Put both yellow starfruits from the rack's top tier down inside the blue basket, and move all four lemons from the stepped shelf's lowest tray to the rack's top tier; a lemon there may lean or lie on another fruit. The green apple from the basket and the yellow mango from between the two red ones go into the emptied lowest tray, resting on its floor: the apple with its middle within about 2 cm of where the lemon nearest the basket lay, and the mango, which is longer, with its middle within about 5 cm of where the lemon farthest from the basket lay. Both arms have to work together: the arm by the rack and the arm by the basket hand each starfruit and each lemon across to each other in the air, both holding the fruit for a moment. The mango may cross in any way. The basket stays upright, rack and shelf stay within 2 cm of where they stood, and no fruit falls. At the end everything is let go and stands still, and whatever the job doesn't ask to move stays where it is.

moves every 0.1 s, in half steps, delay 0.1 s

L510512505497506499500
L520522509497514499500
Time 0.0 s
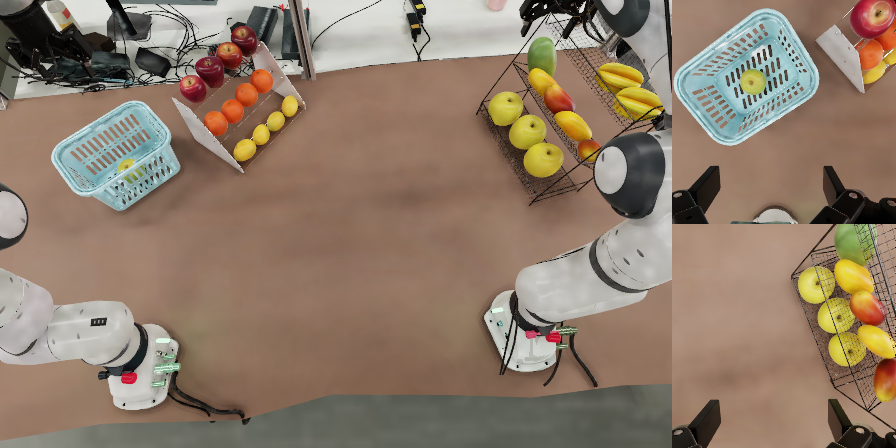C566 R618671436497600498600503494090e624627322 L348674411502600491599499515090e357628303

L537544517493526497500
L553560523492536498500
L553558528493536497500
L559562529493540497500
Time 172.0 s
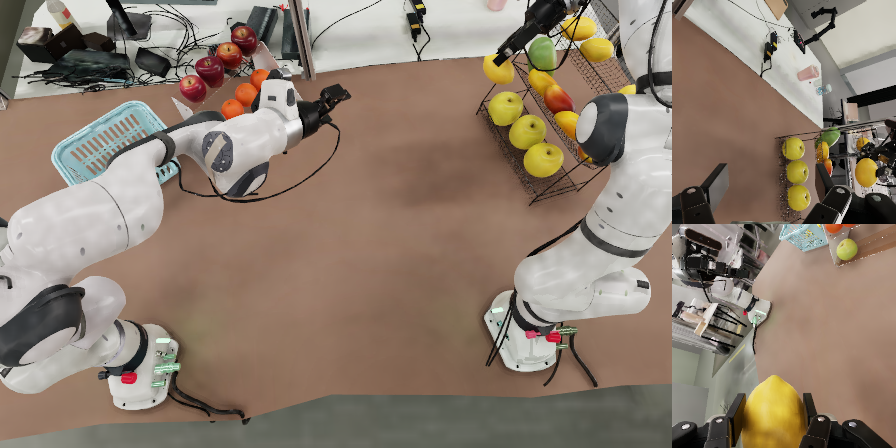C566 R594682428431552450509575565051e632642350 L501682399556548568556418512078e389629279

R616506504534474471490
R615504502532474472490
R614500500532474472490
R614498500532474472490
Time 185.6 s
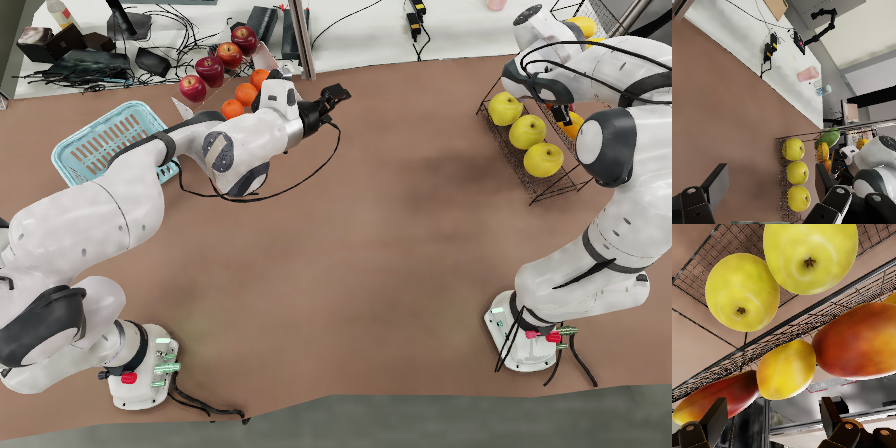C566 R669735433564574479535497594080e624634338 L501682399556548568556418512078e390629278

R507510496503494501500
R505510497503494501500
R505508497503494501500
R506506494
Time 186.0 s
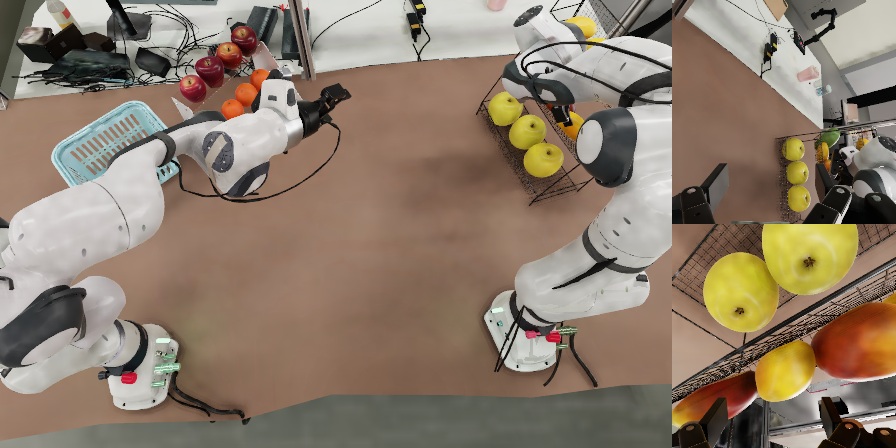C566 R669736433564574480534497594080e625634338 L501682399556548568556418512078e390629278

R503502493
R501496494
R500492496
R498492497
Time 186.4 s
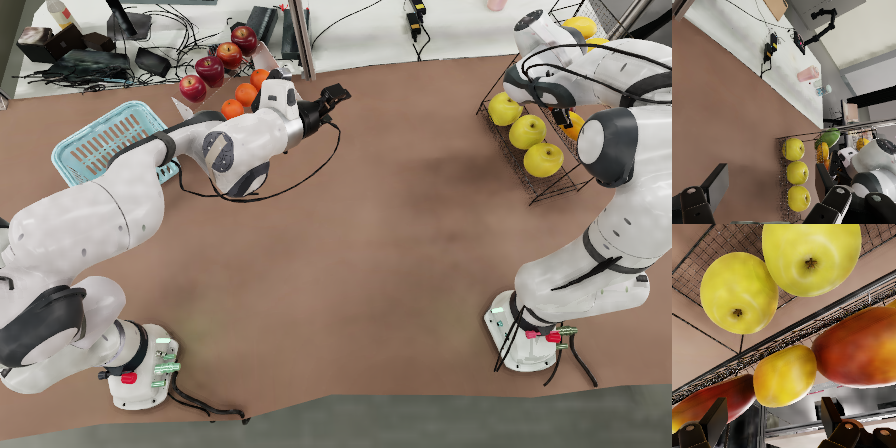C566 R670737433564574481532496595080e625633337 L501682399556548568556418512078e390629278

R499496498
hold
hold
hold
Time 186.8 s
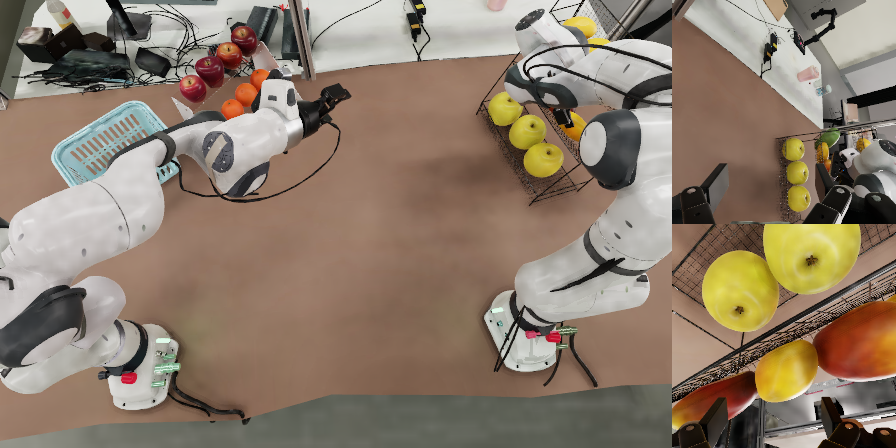C566 R670736432564575482532496595080e625633336 L501682399556548568556418512078e390629278

hold
R506508501
R510512501
R522520500
R529528500
R533532500
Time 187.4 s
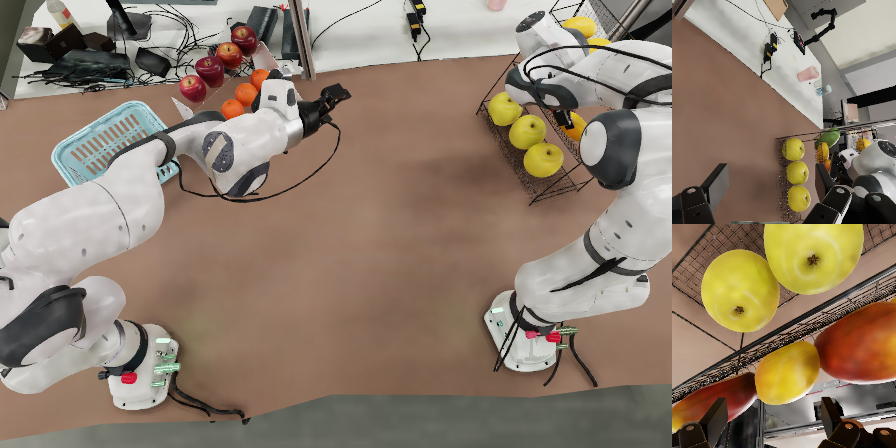C566 R671737432564575482532496595080e625633336 L501682399556548568556418512078e390629278

R532532501
R526528500
R520524501
R517520504
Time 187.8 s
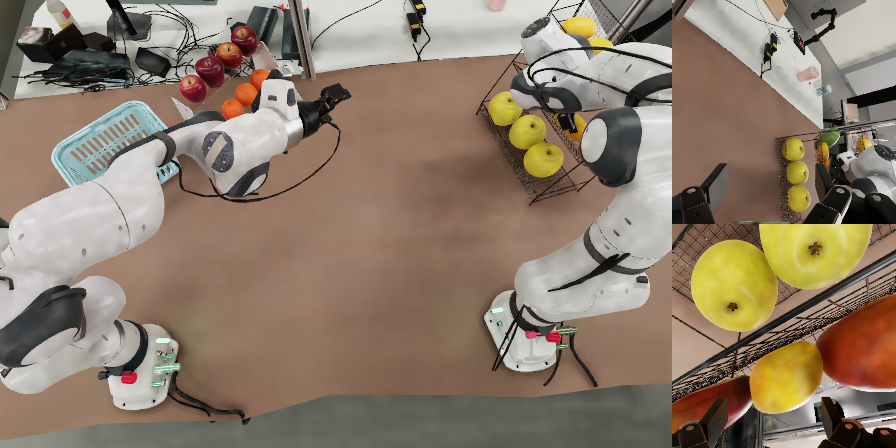C566 R675741431564575482532496595080e626633337 L501682399556548568556418512078e390629278

R517520504
R514516503
R514518503
R514518503
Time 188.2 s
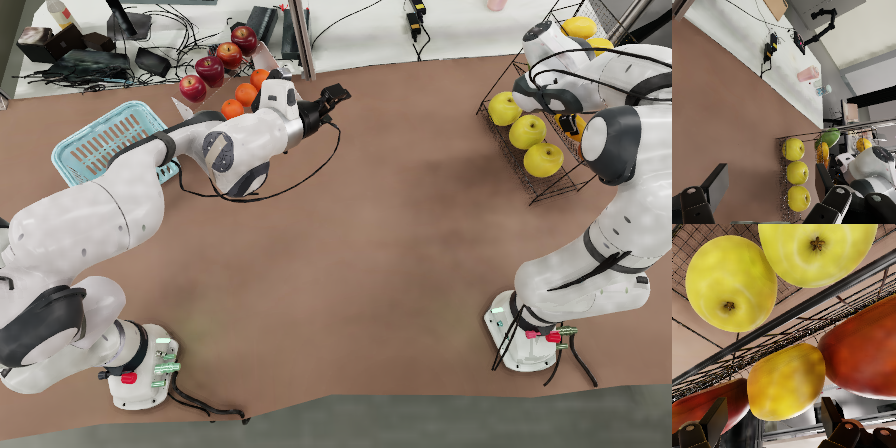C566 R677743431564575482532496595080e627634338 L501682399556548568556418512078e390629278

R512514504
R509510503
R506508506
R505506504
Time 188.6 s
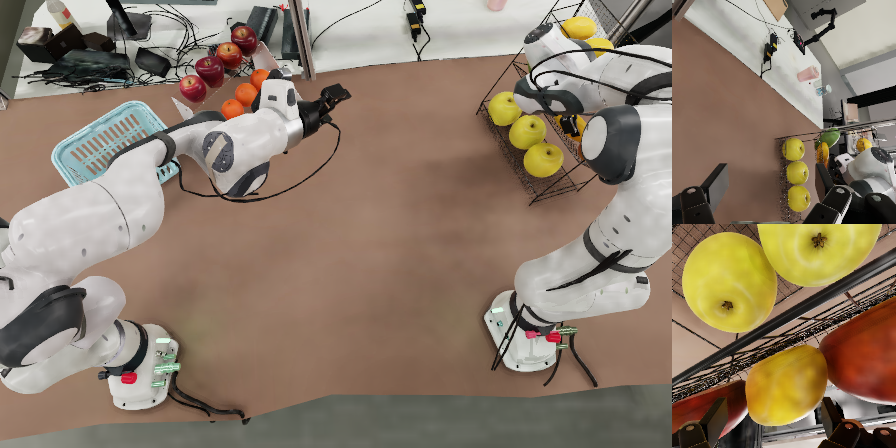C566 R678744430564575482532496595080e627634338 L501682399556548568556418512078e390629278

R503506505
R503506505
R503506505
R503504505
R503502505
R502500506
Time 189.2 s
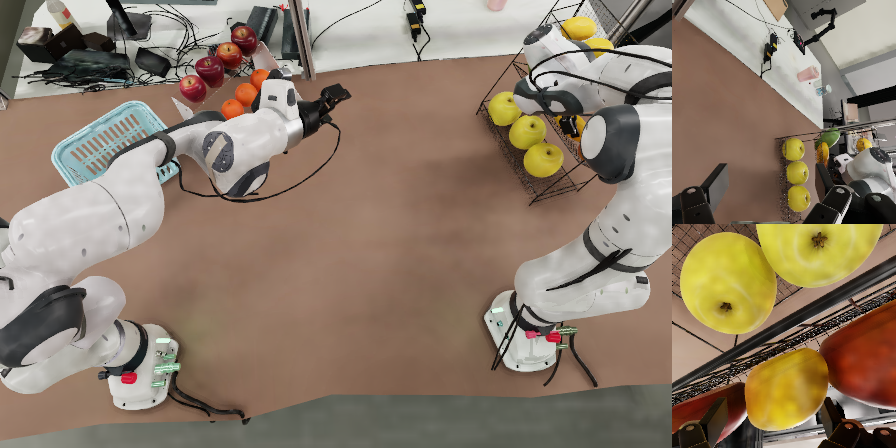C566 R678745430564575481532496595080e627634339 L501682399556548568556418512078e390629278

R502498506
R500496504
R500498504
hold
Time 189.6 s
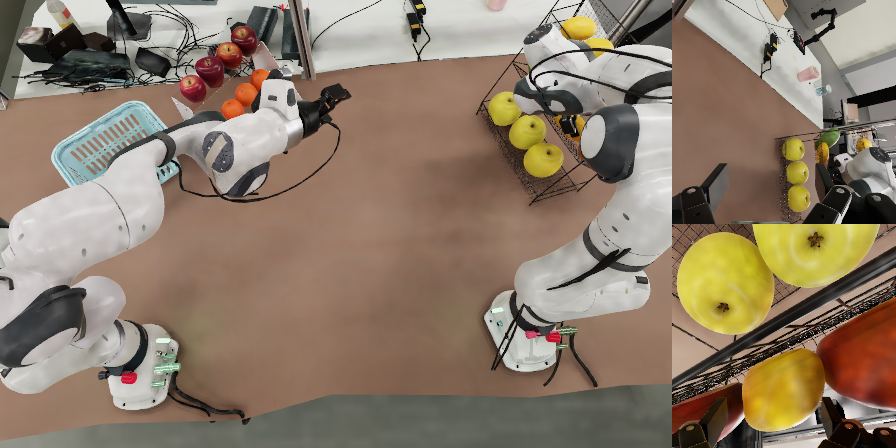C566 R679745431564575482532496595080e627634339 L501682399556548568556418512078e390629278

hold
hold
hold
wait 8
R501498497500500500460
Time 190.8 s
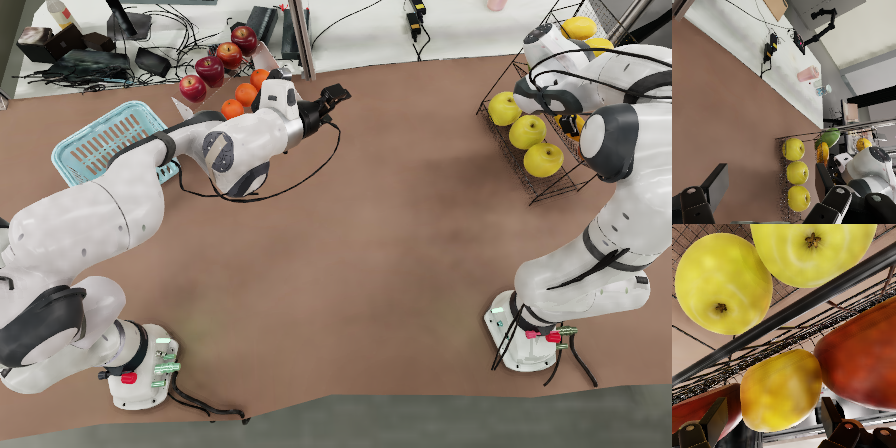C566 R679745431564575482532496595080e627635339 L501682399556548568556418512078e390629278

R501498497500500500460
R501498497500500500460
R499498498500500500460
R498498497500500500460
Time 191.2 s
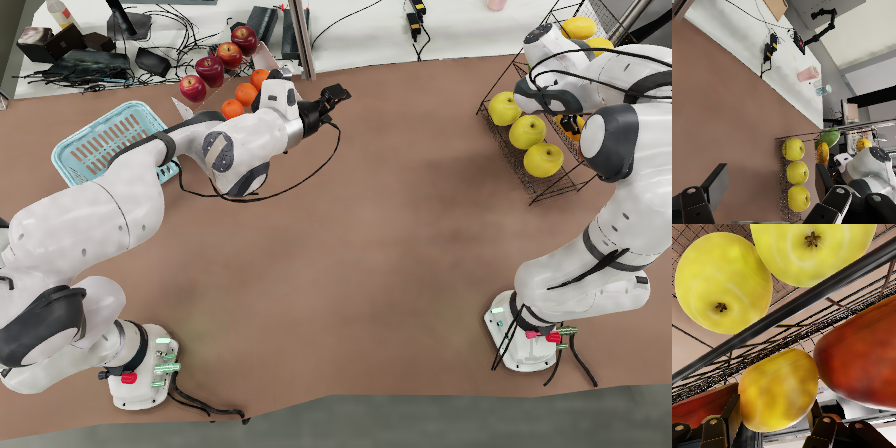C566 R679744431564574481532496594055e627635339 L501682399556548568556418512078e390629278

R499504498500500500460
R499504498500500500460
R499504498500500500460
R499504498
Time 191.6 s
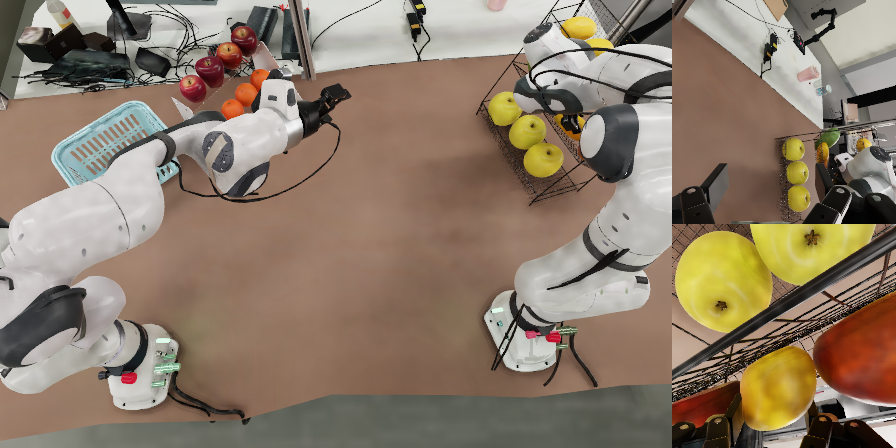C566 R679744431564574481533496594053e627634339 L501682399556548568556418512078e390629278

R499504498
R499504498
R499504498
R493498500 L502500503499502503500
R488494500 L505500504502502506500
R479484501 L510500508502506511500
R472476504 L512500511504508514500
R461464506 L513498513505510516500
R453454509 L513498513506512517500
